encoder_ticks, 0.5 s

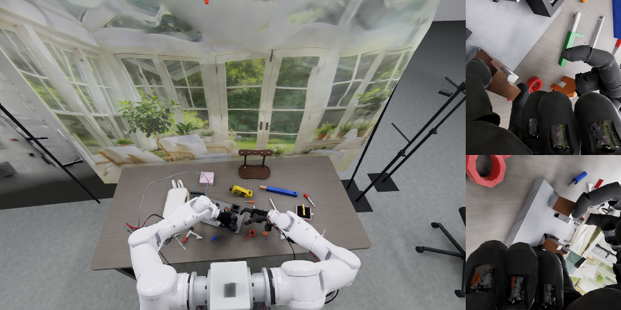R joints -69 -36 35 -93 11 -8 17, 381 -96 98, -37 88 -31, -85 -18 50, 73, tips -46 -106 209, -32 -197 207, -10 -118 108, 4 -116 106, 15 -113 96. L joints 39 -57 -11 -81 126 -32 49, 384 -12 81, 25 -9 -96, -37 -93 -1, 37, tips -22 133 200, -8 169 189, -8 128 111, 4 125 96, 20 119 86. Camera -103 -8 1268, 65 -3 -76, -5 -100 -1
1266,1641,2449,995,2169,1959,2247,73,-46,-106,209,-32,-197,207,-10,-118,108,4,-116,106,15,-113,96,2492,1398,1926,1122,3478,1680,2604,37,-22,133,200,-8,169,189,-8,128,111,4,125,96,20,119,86

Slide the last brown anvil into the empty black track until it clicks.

1266,1641,2449,995,2169,1959,2247,75,-45,-107,209,-32,-196,207,-10,-118,108,4,-116,107,15,-113,96,2491,1396,1934,1148,3486,1698,2621,0,-22,134,200,-8,169,189,-8,128,111,4,125,96,20,119,86
